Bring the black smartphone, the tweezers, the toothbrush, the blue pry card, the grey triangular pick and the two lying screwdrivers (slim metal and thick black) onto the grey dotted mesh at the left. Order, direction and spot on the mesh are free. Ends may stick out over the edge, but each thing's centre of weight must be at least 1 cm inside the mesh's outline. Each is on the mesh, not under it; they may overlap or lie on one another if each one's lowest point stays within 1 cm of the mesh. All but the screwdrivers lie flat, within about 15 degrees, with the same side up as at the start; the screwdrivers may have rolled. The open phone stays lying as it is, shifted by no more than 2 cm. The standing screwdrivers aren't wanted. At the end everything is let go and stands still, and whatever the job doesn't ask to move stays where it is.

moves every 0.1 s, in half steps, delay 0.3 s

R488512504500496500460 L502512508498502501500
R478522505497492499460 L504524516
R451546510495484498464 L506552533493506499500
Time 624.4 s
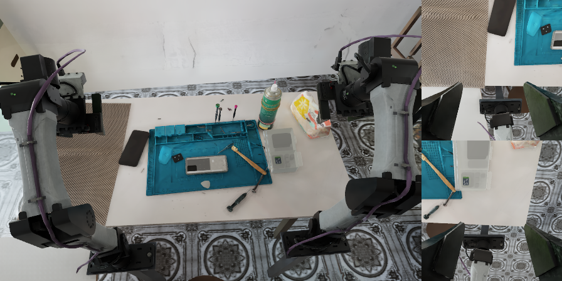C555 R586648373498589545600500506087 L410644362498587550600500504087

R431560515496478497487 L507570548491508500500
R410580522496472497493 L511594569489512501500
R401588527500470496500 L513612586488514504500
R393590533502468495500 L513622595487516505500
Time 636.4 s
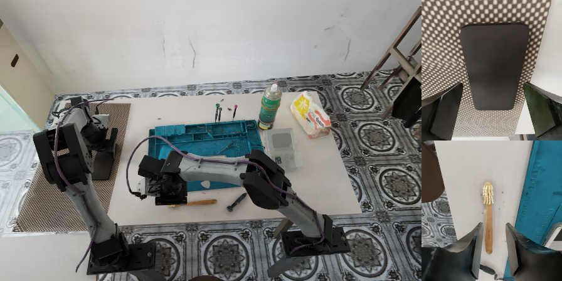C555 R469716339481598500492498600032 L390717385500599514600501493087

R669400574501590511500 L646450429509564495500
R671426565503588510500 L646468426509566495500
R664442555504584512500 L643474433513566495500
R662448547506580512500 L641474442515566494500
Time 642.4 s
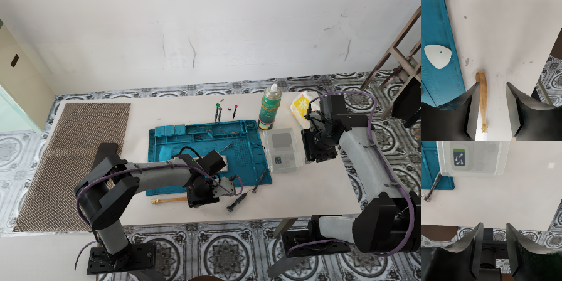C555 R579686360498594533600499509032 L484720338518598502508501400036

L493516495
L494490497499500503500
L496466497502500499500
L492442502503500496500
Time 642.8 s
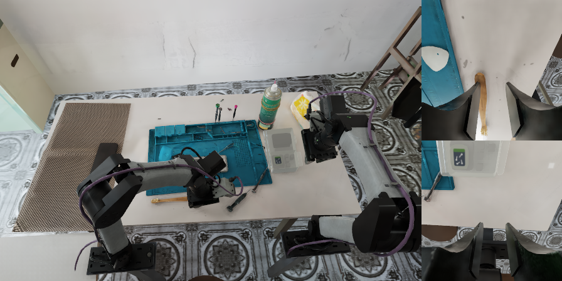C555 R579686360498594533600499509032 L484721338517598502508500400036

L489418506508500494500
L472416510514502488500
L452428516519502484500
L432454517518502486500
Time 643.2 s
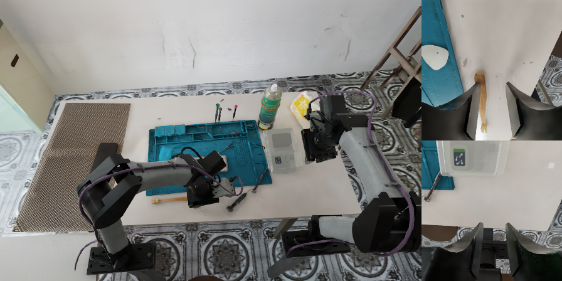C555 R579686360498594533600499509032 L484718338518598502508500400036

L421480514517502489500
L442494510512506492500
L462498509512508492500
L487498509508508494500
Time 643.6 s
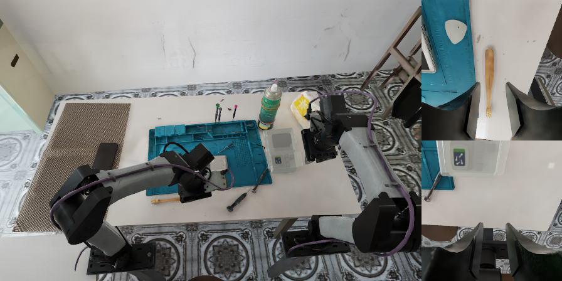C555 R579686360498594533600499509032 L476711340524596510510508401036

L494500505504506495500
L498494505504504495500
L497494504504504495500
L496494502
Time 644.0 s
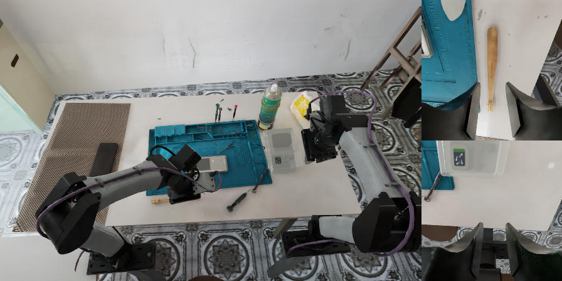C555 R579686360498594533600499509032 L471712340525596511508510401036

L496494502
L496494500
L496494500
L496494502
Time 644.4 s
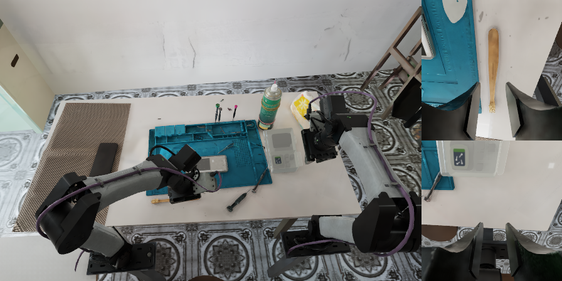C555 R579686360498594533600499509032 L471712341526596512508510401036

L499492503
L502494504
hold
hold
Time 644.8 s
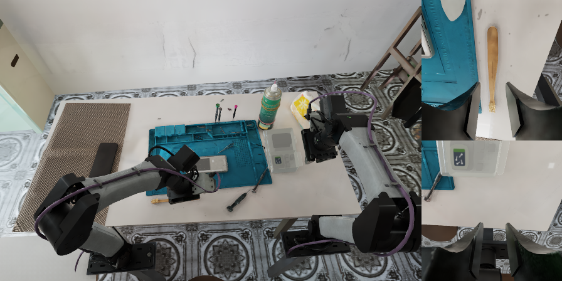C555 R579686360498594533600499509032 L471712341526596512507511401036

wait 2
L500502509498498501493
L501502520498498501493
L501516520494500505500
L504530516489500510500
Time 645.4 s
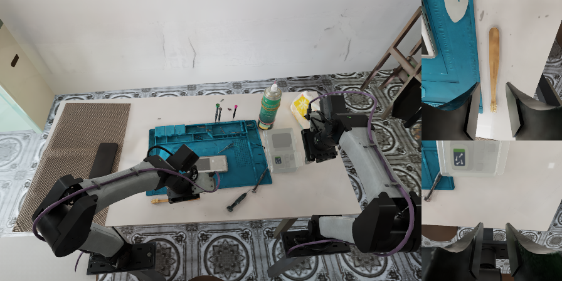C555 R579686360498594533600499509032 L471711341527595513507511401034

L507536514488502511500
L510532515489500510500
L511526512492500506500
L514524509492500506500
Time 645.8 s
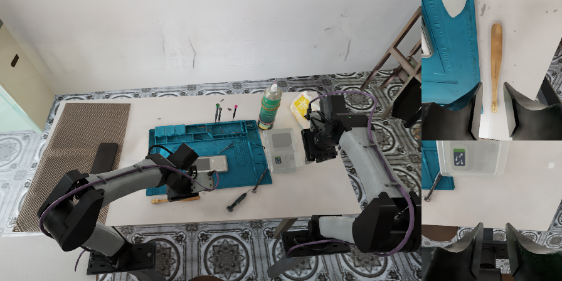C555 R579686360498594533600499509032 L469716342523597508507506400030

L509522504494500505500
L507520501492500506500
L506518499494500505500
L504520498493500508500
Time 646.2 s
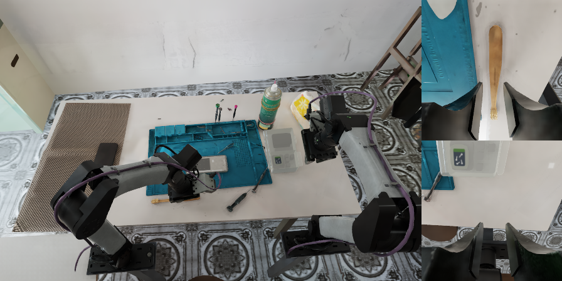C555 R579686360498594533600499509032 L469720342519598504507502400030

L504514500494500505500
L507510501496500505500
L508506503
L507506501
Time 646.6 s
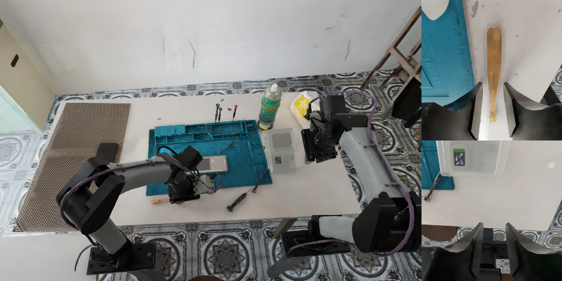C555 R579686360498594533600499509032 L468722341517598501507500400030

L507506501
L507506501
L505506502
L503506501
L502506499
L501506497
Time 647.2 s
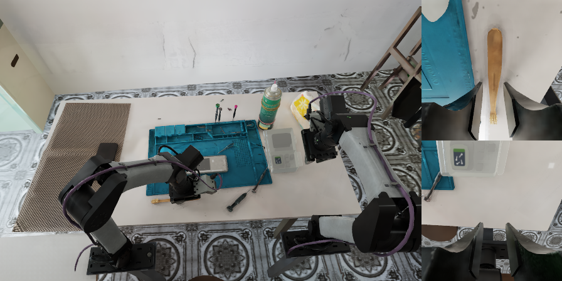C555 R579686360498594533600499509032 L469722342517599501507500400029

L501506497
L499506498
L499502498499500503471
L499500498499500503471
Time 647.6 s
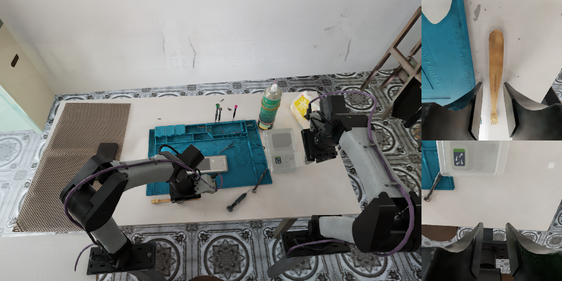C555 R579686360498594533600499509032 L469722342517599501507500400029

L499500498499500503486
L499500498499500503486
L499484498499500503486
L499468498
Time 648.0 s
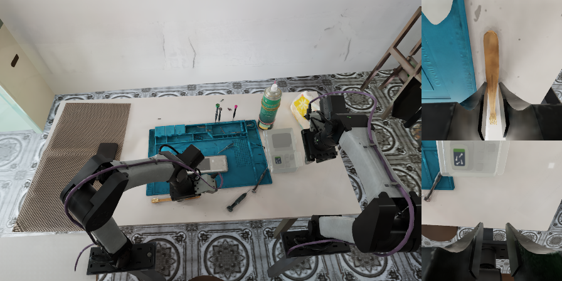C555 R579686360498594533600499509032 L469722342517599501507500400015

L495444503498494501490
L487424500499490503490
L458422506499466503490
L430426514498444501490
L390442523496416502490
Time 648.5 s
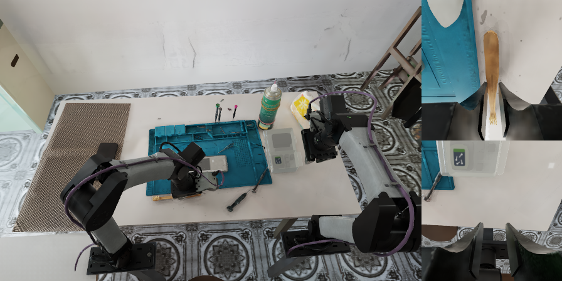C555 R579686360498594533600499509032 L471718344517599501507500400015

L369454530496400502490
L360466525498396501490
L358476517499396503490
L358486504499400503490
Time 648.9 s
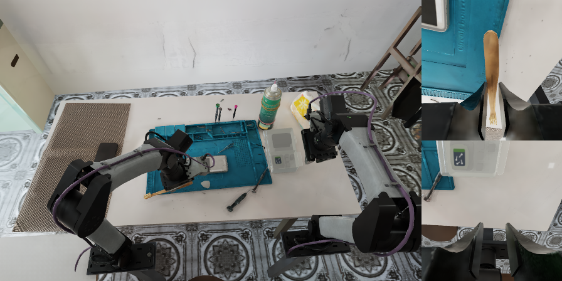C555 R579686360498594533600499509032 L458710350518598507541499409015

L357494493496404502490
L356494487501406502490
L359490485504408503490
L358486483509406504490
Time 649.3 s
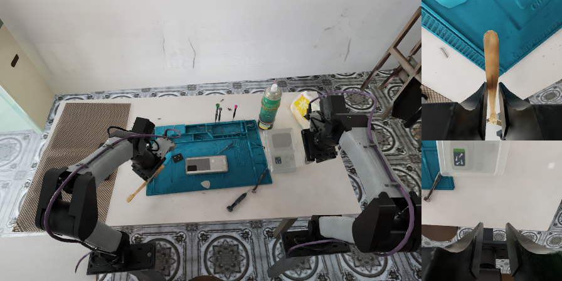C555 R579686360498594533600499509032 L436708356514598515582497443015

L357484484512404505490
L351488478515398508490
L349490475516394510490
L360504469515396512490
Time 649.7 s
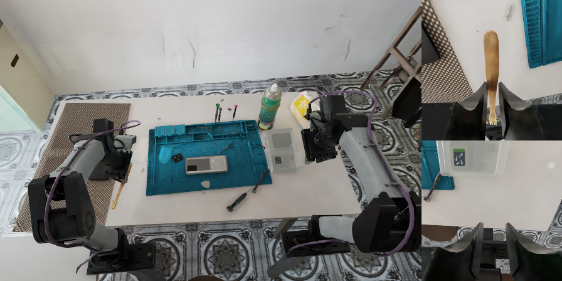C555 R579686360498594533600499509032 L413707355506597521599496489015

L369516469516398514490
L398540469506414511490
L417554471496426505490
L446558483491448500490
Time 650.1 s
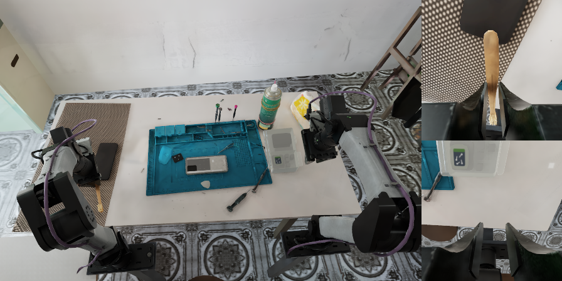C555 R579686360498594533600499509032 L390708351490596527591498541015

L466552486487466498490
L482532491491480500490
L486520491491486500490
L489510492494490501490
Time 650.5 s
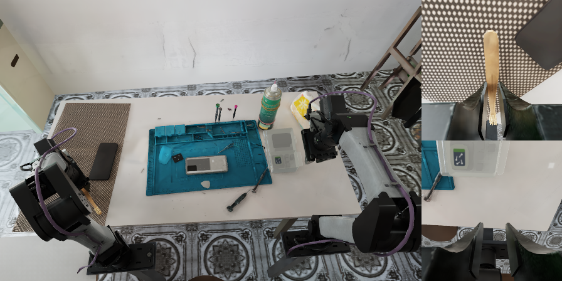C555 R579686360498594533600499509032 L381717348486597519576498565015

L489508492493492499490
L490506494493492499490
L492506493492492497490
L492502493495492498490
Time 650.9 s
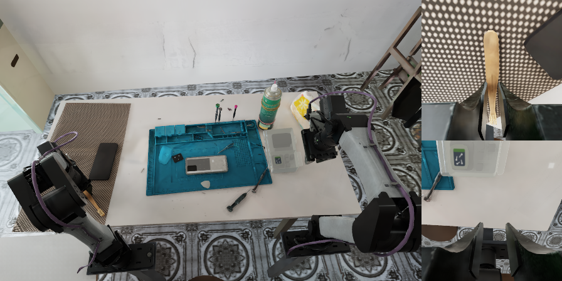C555 R579686360498594533600499509032 L382721347489598515575498567015

L492502493496492500490
L492502493496492502490
L492502493496492502490
L492502493496492502490
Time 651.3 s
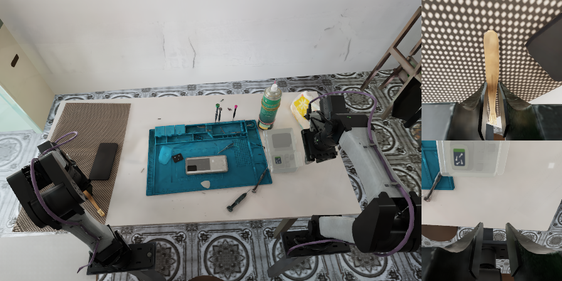C555 R579686360498594533600499509032 L382722348491599513574498567015

L492502493496492502490
L492502493496494502490
L492502493
L492502493
L492486493497496504526
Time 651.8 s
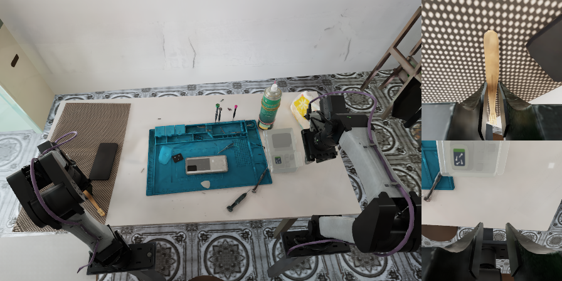C555 R579686360498594533600499509032 L382722348491599512574498568015

L492468493497496504526
L496444493497498504521
L502424495497502504500
L539418498497514504500
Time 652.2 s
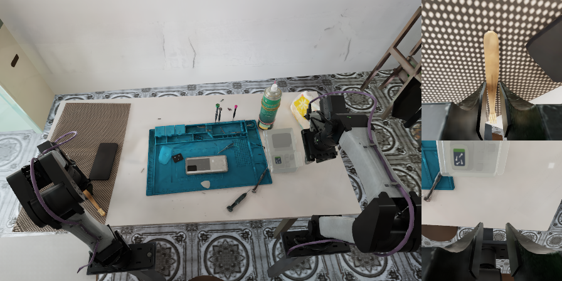C555 R579686360498594533600499509032 L381721348491599513573498568039

L573418502499526503500
L616434507499540503500
L641450510499546503500
L649468504496546502500
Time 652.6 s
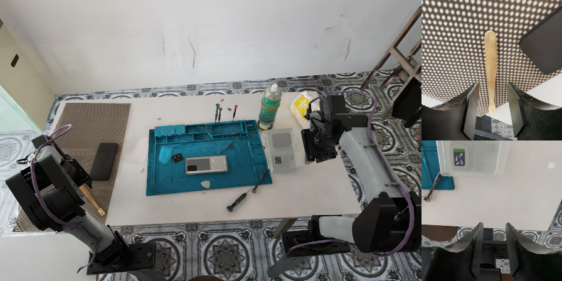C555 R579686360498594533600499509032 L384713350491599514576498565040

L649484492495542503500
L644494482494538501500
L638496480495534503500
L634492480497532504500
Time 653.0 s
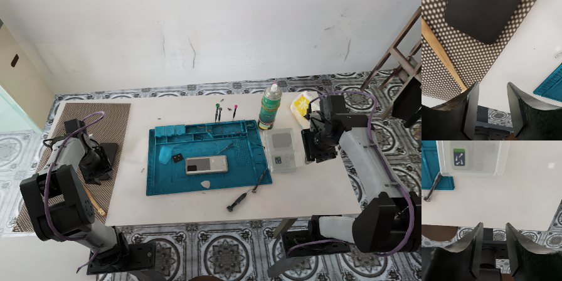C555 R579686360498594533600499509032 L408707357495598519591497540040

L633492478500532504500
L634492476500532504500
L635492477501534506500
L640492479503536505500
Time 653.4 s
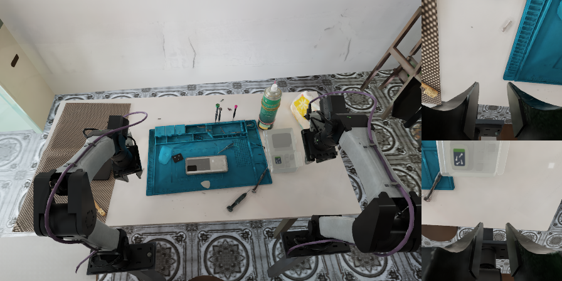C555 R579686360498594533600499509032 L433707357500598518598497517040

L646490483503538505500
L651488478505540504500
L654486476504542503500
L654486472504546503500
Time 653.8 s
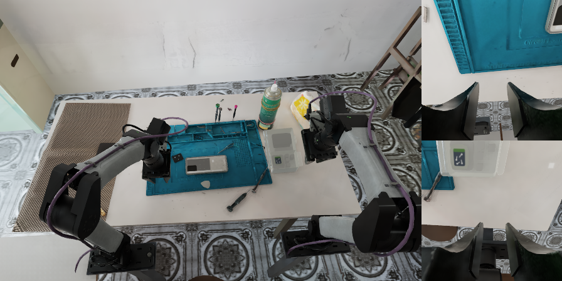C555 R579686360498594533600499509032 L458707354504598518600497492040

L652488468505550504500
L648490464505552504500
L642492460505556504500
L621502464503554505500
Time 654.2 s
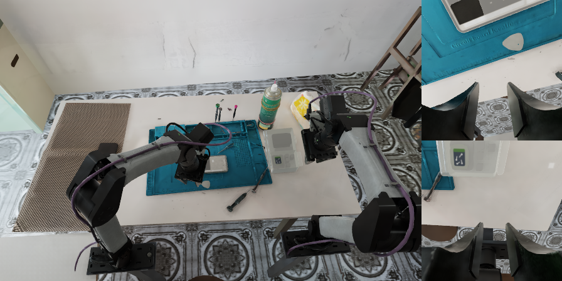C555 R579686360498594533600499509032 L487707350511598518594496466040

L604514466504554507500
L578524468502548508500
L561530470501544506500
L539524475500534504500
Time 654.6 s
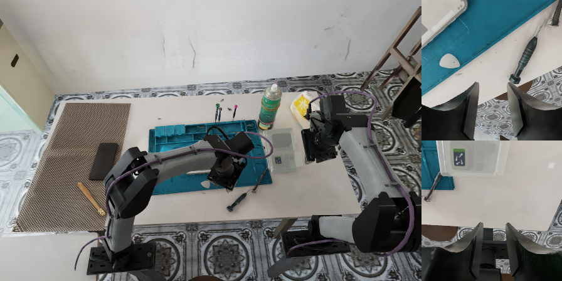C555 R579686360498594533600499509032 L512708346517597517582496443040

L528516481501528502500
L519504488501520502500
L515496490502516499500
L512492492502512499500
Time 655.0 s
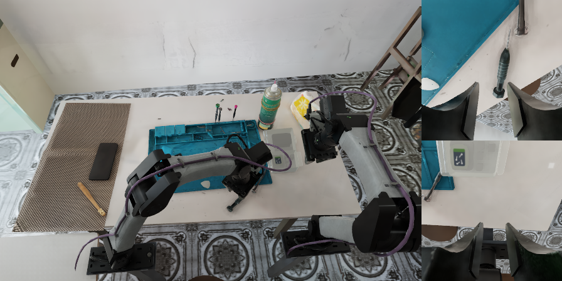C555 R579686360498594533600499509032 L519714343515598514572499431040

L508492489500512500500
L508492489500510500500
L508492489500510500500
L505494488500508500500
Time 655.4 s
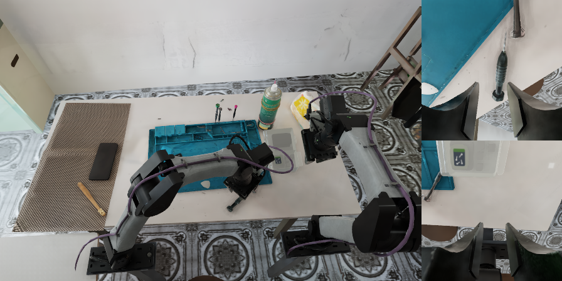C555 R579686360498594533600499509032 L520714343515598514571499429040

L501498493500506500500
L498498496
hold
hold
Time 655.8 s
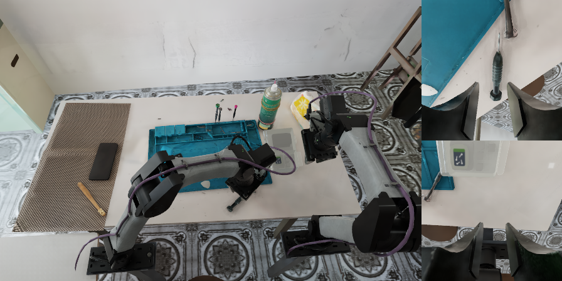C555 R579686360498594533600499509032 L522714342517598514568499426040

L499506494
L503512489498500501500
L502524487497500504500
L502534486497498506500
L499540489495498507500
L499540494495496507500
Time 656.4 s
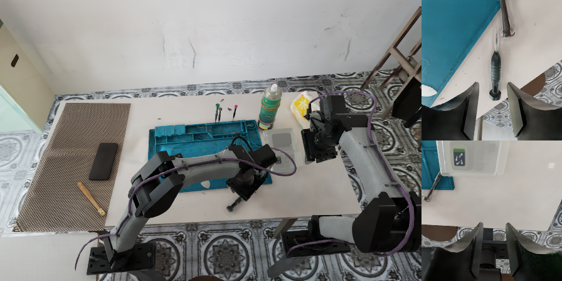C555 R579686360498594533600499509032 L522714341517598514567499425040

L499534498497496506500
L501528502
L505522504
L505518506
